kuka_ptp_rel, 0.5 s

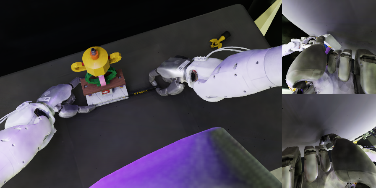R joints 99 -30 -62 80 -50 -31 5, 484 -142 11, -2 50 -86, -100 1 3, 4, tips -25 -90 193, -21 -98 190, -14 -76 99, 6 -79 90, 22 -88 79. L joints 81 -27 -40 57 -49 -17 22, 532 78 20, -6 -64 -77, 100 -10 1, 70, tips -54 58 199, -52 142 199, -18 73 100, 1 74 93, 22 80 85. Camera 187 29 789, 35 -14 -93, -37 -93 0

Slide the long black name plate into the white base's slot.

R: PTP_REL {A1 -0.13, A2 0.66, A3 0.29, A4 -0.04, A5 0.18, A6 0.01, A7 -0.57}
R: GRIP(0.0)
L: GRIP(27.0)
